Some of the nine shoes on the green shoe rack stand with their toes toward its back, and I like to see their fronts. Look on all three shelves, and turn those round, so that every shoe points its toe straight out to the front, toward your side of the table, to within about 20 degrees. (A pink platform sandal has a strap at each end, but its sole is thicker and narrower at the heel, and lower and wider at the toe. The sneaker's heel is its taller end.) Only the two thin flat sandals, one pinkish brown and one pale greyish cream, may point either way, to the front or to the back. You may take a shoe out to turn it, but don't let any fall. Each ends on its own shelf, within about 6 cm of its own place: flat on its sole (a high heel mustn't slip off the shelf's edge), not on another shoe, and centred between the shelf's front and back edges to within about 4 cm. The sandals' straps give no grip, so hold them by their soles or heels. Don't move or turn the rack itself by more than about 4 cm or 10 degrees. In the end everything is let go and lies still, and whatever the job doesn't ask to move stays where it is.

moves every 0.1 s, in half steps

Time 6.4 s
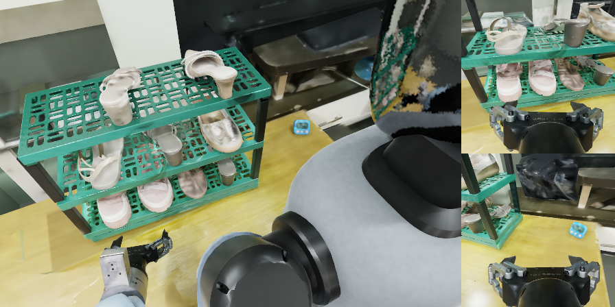C549 R589670398444559558574504567104e646626265 L443665331486558581599500517104e515629204

R480506496489496494500 L477518506502498501491
R459512492478494486500 L455538512505496503491
R456502497484492487500e653406613 L453540511505496503493e458504498
R458516480481488485500 L455540512503494499500e453500495
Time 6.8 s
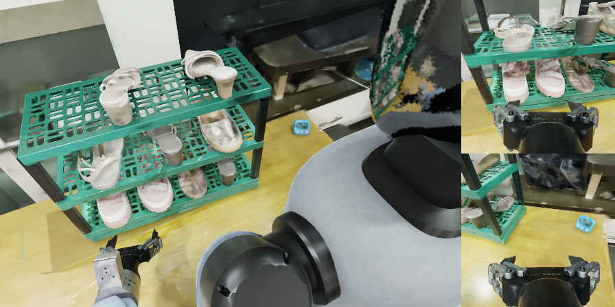C549 R582671398448570549573508568104e667614284 L435671334483555582598502519095e510632205

R458520482476490485500 L451546515500492500500
R459516483479488484500e585390681 L455542517502492501500
R463516485481490485500e545410676 L454540519504488500500
R460514490479490484500 L448544520504484500500e475524521
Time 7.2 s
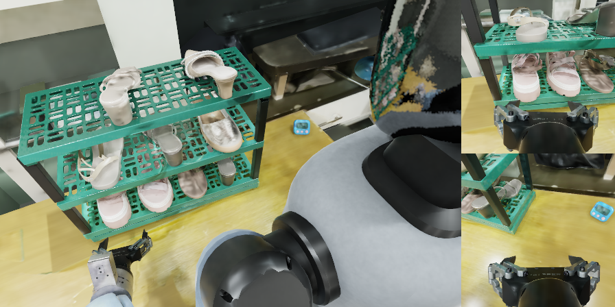C549 R574675395452581533570513570104e682593320 L425679337476553581596502527095e505637209

R464512492481490485500 L454542519503486499500e473518517
R462512498481492485500 L461548518503484499500
R457514495477492483500 L456552519507476499500
R469508504484492487500e452422642 L471544516505480498500
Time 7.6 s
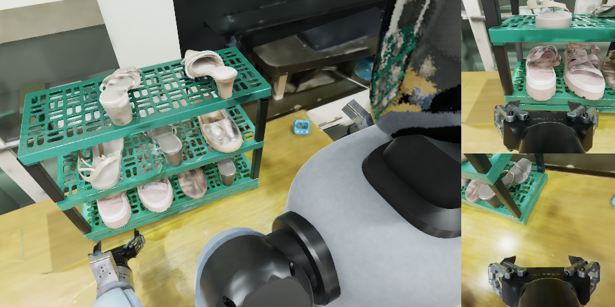C549 R565677392459590516567517572104e676579355 L417688340465551579592501540095e504642214

R467512503482492483500 L488522510503492499500e486502501
R452520493472492480500 L498504504e474486484
R449516502476488481500 L502506496
R460514506481492485500e377416602 L503506499
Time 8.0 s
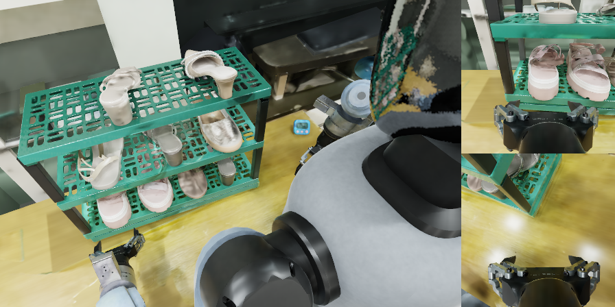C549 R556679390469595499565522573104e659564380 L416689341464550579591501542095e502642214

R469512504484494487500e388426574 L500502500
R487506511493498492500 Le483490489
R487506507492498494500 Le482488488
R486508497490496493500e430462529 L501504498
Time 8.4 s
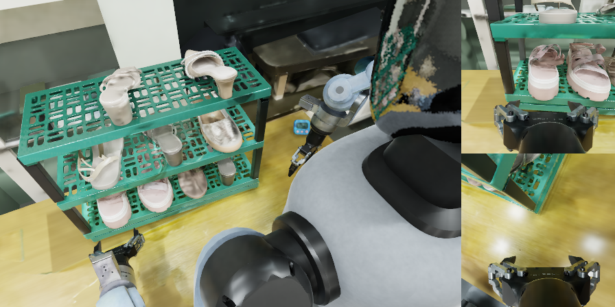C549 R551681389476596487564526572104e642554391 L416690341464550579591501542095e500640212

R481506501492496494500e422454527
R490504506494498494500
R490504506496498495500
R490504502493498496500e444468511
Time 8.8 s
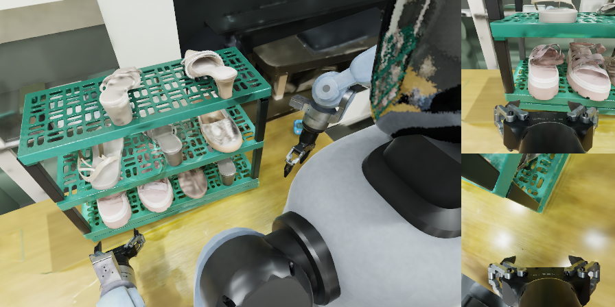C549 R548682389479596482564527572104e630548395 L416690341464550579591500542095e500640212

R488504501493498496500e434460510 Le487490491
R493504510497500494500 Le487490491
R493502505
Re473482499
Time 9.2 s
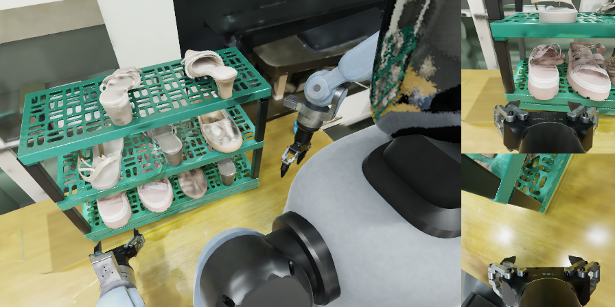C549 R546683389482596479564528572104e621543396 L416690341464550579591501542095e499639211

Re480484499
R503500504
hold
hold
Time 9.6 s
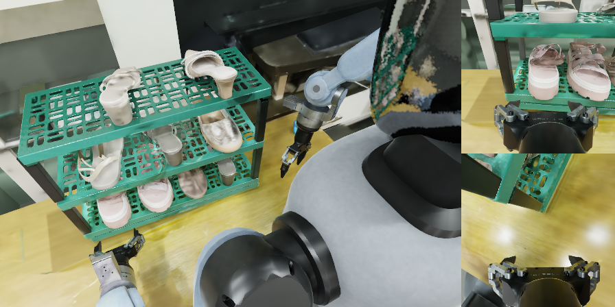C549 R546683389482596479564528572104e619542396 L416690341464550579591500542095e498640212

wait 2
L488494527
L476490553
L473484563
L473486563
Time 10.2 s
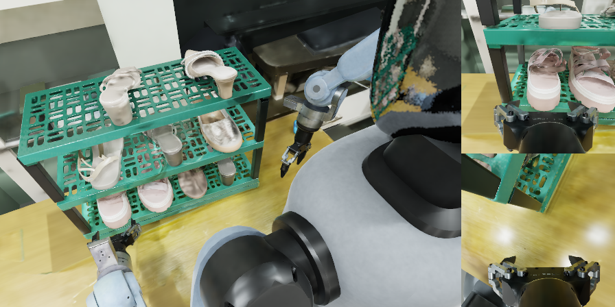C549 R546683389482596479564528572104e619542396 L412689350464550578591501542095e492644217

L471488566498500499500
L471486566e440520545
L471490568e440516545
L469504567
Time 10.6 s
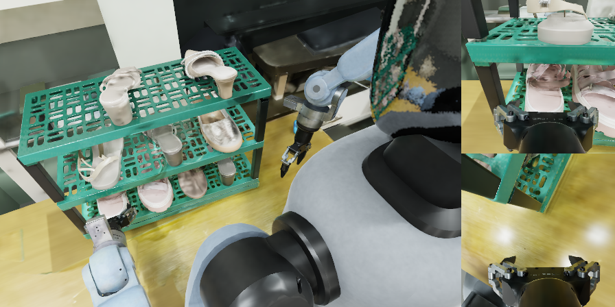C549 R546683389482596479564528572104e619542396 L406688362464551578591501542095e482648226

L473506560
L475512550
L477516542
L484514530502498501500e471500521
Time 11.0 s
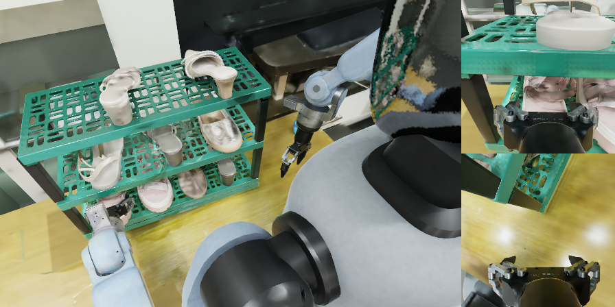C549 R546683389482596479564528572104e619542396 L402690372464551578591500542095e476651235

L486510522e474496511
L492514519
L494506515
L496500507500500500460
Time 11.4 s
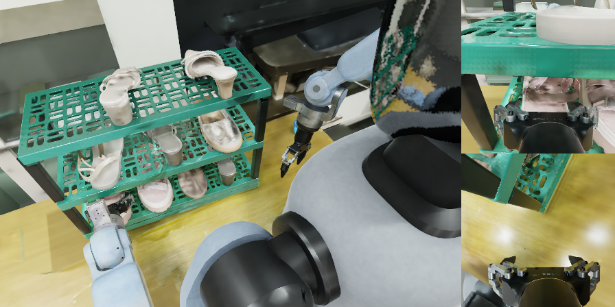C549 R546683389482596479564528572104e619542396 L400692375463551578591500542090e473651237

L496498503500500500460
L497498501500500500460
L497498501500500500460
L497498501500500500460
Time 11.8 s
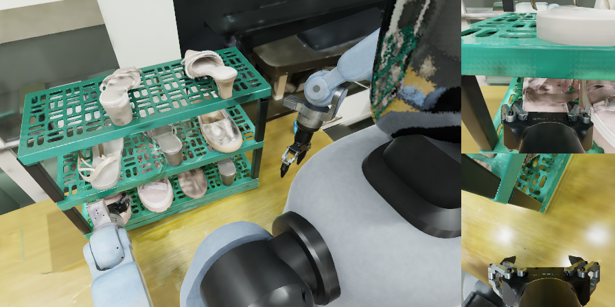C549 R546683389482596479564528572104e619542396 L400692375463551578591500542079e473651237

L497498501500500500460
L499478502
L499458502
L498462504e483486489
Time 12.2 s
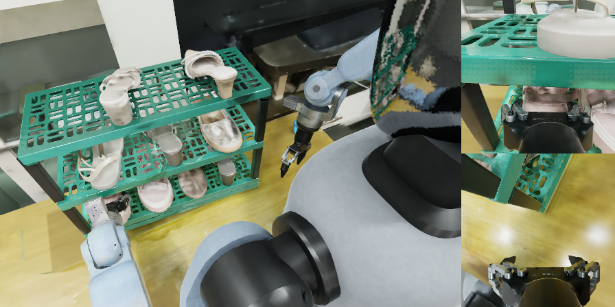C549 R546683389482596479564528572104e619542396 L400690374464552577590500543079e472651237

L497474505e485488490
L502490501
L504492502
L500490504
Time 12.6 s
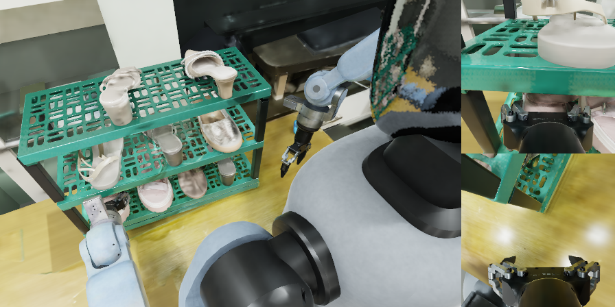C549 R546683389482596479564528572104e619542396 L400688374464551578591500542079e470649236

L500492504
L501494503
L499494502
hold
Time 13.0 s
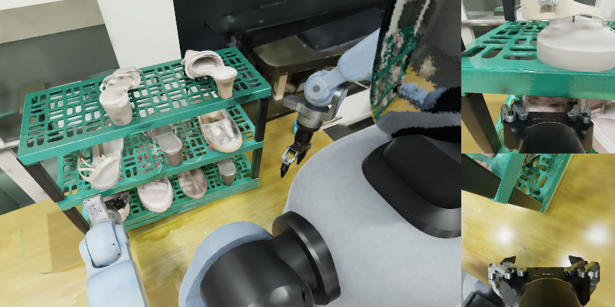C549 R546683389482596479564528572104e619542396 L400688375463551578591500542079e470649235

hold
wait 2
R500500500503486504500 L511490474502502501490
R500500500505472507500 L523482449504504500490
R500500496502478505500e472478497 L519490451
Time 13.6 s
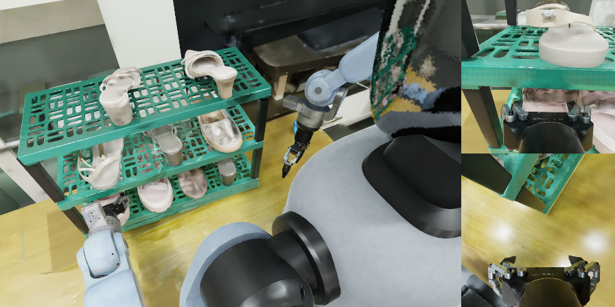C549 R546683389481596479554528579104e619542396 L402685369465549580591499541079e472646229

R500500496505464507500e463472496 L521496448500504500490e505464444
R504500505512442511500 L527492440e509454432
R503500499511436513500 L531496428497506501490
R499500497506462510500e469478495 L524500451
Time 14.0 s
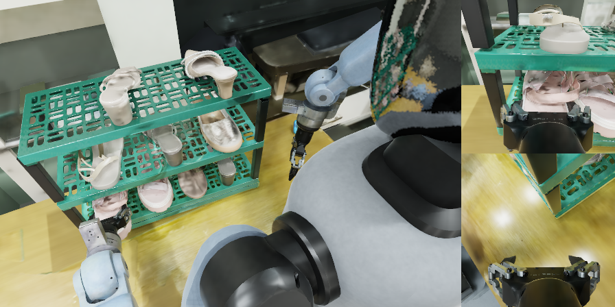C549 R547683389482596479520524595104e615539396 L407683359467548581592499538079e475640219

R499500497506460510500e460472494 L521498452499504502490
R505500503510442510500 L530496444502506501490
R503500499511436513500 L536502428
R500500500507460508500 L523506449497502501490
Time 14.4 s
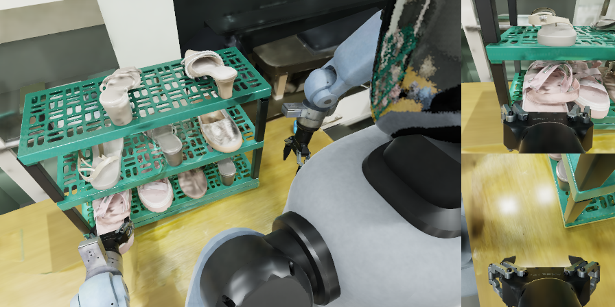C549 R547683389482596478479518596104e609534395 L412682348469547582594500535079e481632208

R501500498507460508500 L525502452497504501490
R500500500511442513500 L533498443497506501490
R500500500510436515500e502500501 L538504429497506501490
R501500498506460510500e508504502 L526506451
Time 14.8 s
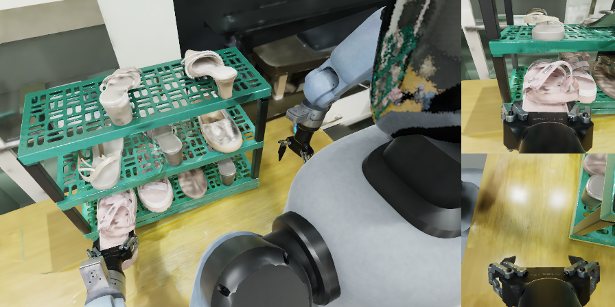C549 R547683389483596478442508581104e607533394 L418681338472548583595501531079e488624201

R498500499506460510500 L528508452497504501490
R499500497511442513500 L538504446497506501490
R499500497513436514500 L545510433496506500490
R499500497506460510500e506504501 L531508455
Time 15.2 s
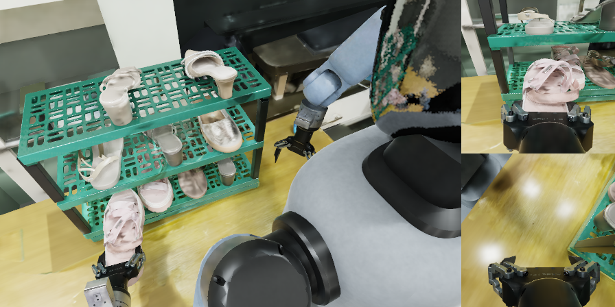C549 R547683390483596479415497553104e605533394 L425682328475548584596502527079e495616195

R500500496506460510500e512508504 L535510460498504499490
R498500499509442514500 L547508455500508500490
R495498497510434515500 L557516444497510501490
R496500500508460511500 L535512460497506501490
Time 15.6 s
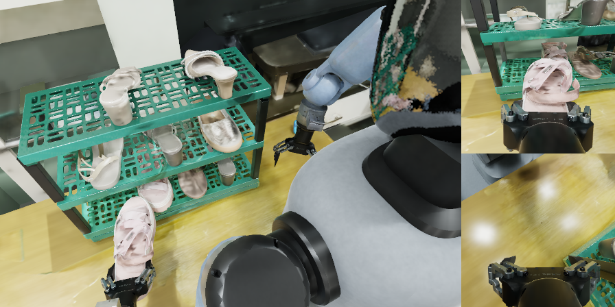C549 R547683390483596478402487516104e606533394 L434683320480548585598503521079e501609192

R495500497508460511500e512508502 L543514471498508499490
R497500496509442514500 L559516475499512502490
R493498492509436516500 L573524469500512500490e538476493
R496500495506462510500 L550518479499508497490e529488497
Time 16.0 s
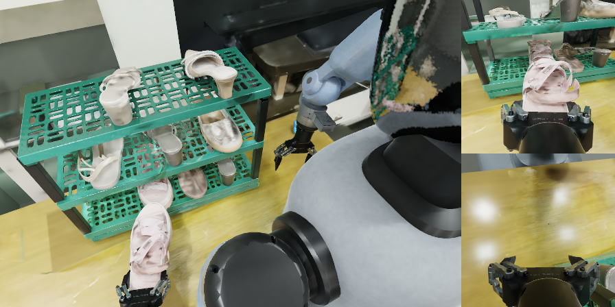C549 R547683391484596479405479477104e608535395 L445685316486547587599504513079e506604190

R497498494506460510500 L547520489499508497490
R497500494509442514500 L560520498502512501490
R496500491508436515500e528520506 L577526500502514501490
R496500491505460512500e520514504 L551520498500508500490
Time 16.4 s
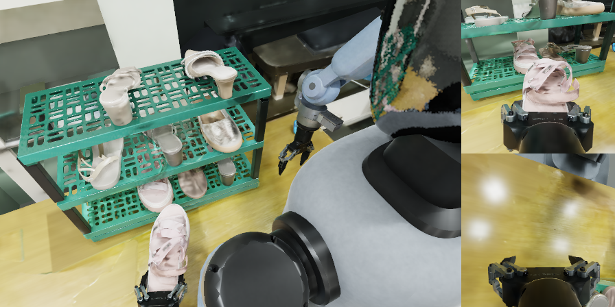C549 R547683390484596479424474441104e611536395 L456688316493545589600506505079e508604190

R494498494505462512500 L549518506501508498490
R496498495509442514500 L560520514501514498490
R495500493509436516500 L571524520501516498490
R497500494506460510500 L547516514502510501490
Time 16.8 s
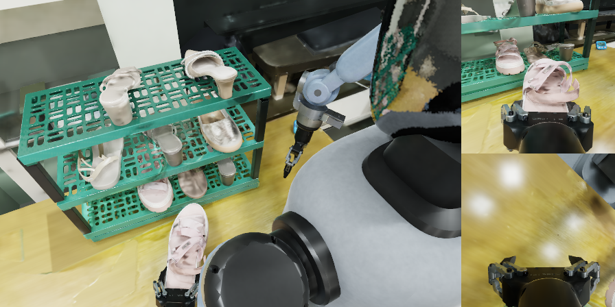C549 R547683391483596480454474415104e613538396 L467691319501544590600507495079e508605191

R498500492504460509500e477484497 L545516517503508499490
R496498491509442514500e469480495 L555520525500512500490
R499498497510436515500 L566520533501514498490
R501500494506460510500 L544512523501508498490
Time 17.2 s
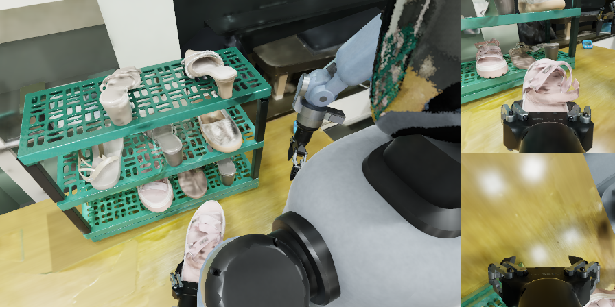C549 R547683391483596480492478403104e610535395 L478694324509544590599507487079e507609192

R499500493506460510500 L543512525500510500490
R498498495509442514500 L553518533500512500490
R499498493509434514500 L563516543503514499490
R501500494507458508500 L542512527500510500490
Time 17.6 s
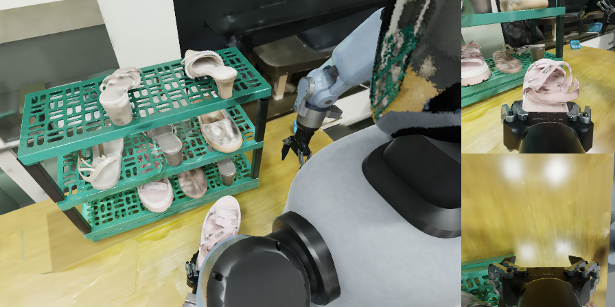C549 R546683390483596479532486406104e608534395 L487696331516543589597508479079e506615194

R500500496506460510500 L540512528498510499490
R498500495509442514500 L550514538498514499490
R501498494509436514500 L562512549501516498490
R500498496507458508500 L542510531500510500490
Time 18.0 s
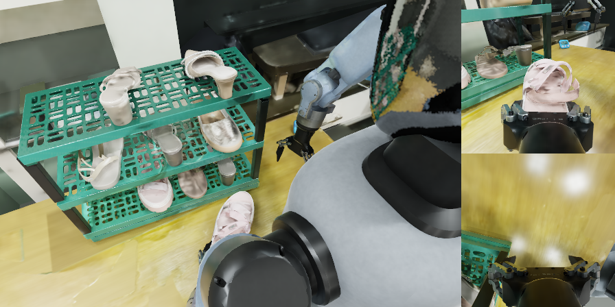C549 R546683390482596479564495423104e605533394 L495699337523544587595509471079e503621197

R502500496504478505500 L542510531498510499490
R498500495502478505500 L551512541496514498490
R501500494502478505500 L558508553497518496490
R502500496501486503500 L538506536498512499490
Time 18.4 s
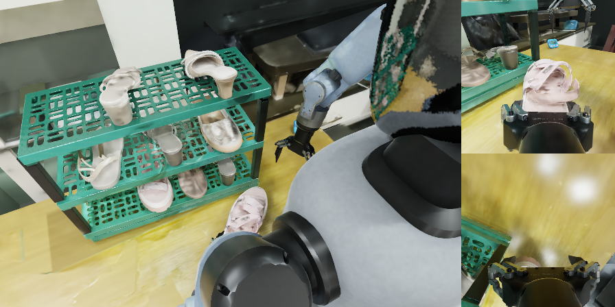C549 R546683390482596479577500436104e604532394 L505700346532545583592507461079e500629203

L538506536498510499490e494538528
L547512543495514497490
L556506557496518495490
L536502539498512499490
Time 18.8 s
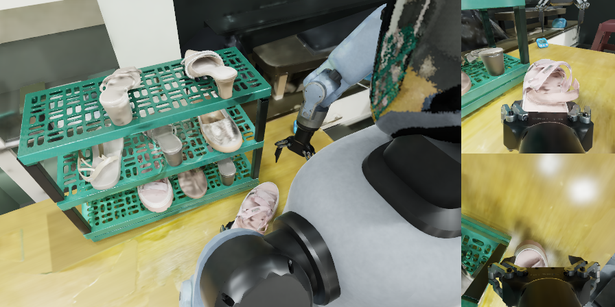C549 R546683390482596479577500437104e604532394 L513702355540547579588506452079e496638211

L536504539496512498490
L545510547493516496490
L552504559495518497490
L535502541496512498490
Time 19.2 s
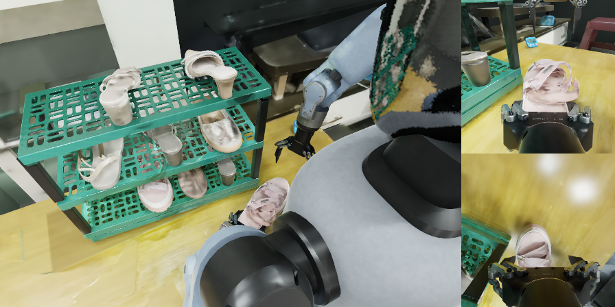C549 R546683390483596479577500437104e603532394 L520703363548549572582503443079e492646220

R479510480505500496500 L529510531497510496490
R459520462511500492500 L530526529495510497490
R457518452508498493500 L528524528496508498490
R462520452506498492500 L518522514
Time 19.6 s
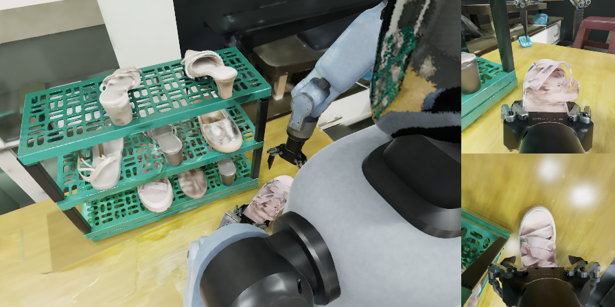C549 R540685385487598484577500436104e595532395 L524706369553550569579501438079e490651228

R459520458508500493500 L508524502
R461520454508498493500 L506524497
R479512471505498496500 L504514500
R481510476504498497500e497528514 L506506501498500499525
